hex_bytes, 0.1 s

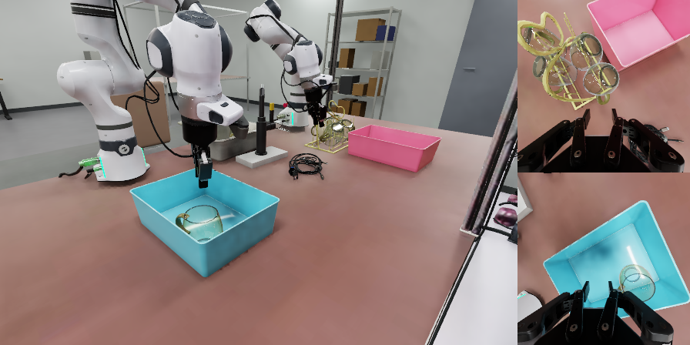R -140 281 597, -9 98 19, 36 21 -91, 43. L 279 287 1214, 28 96 7, 30 -2 -95, 46. Camera 429, 0 40 91, 100 -1 0

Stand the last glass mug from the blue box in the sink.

7E68507EE80381585C8078008008008008008007A1
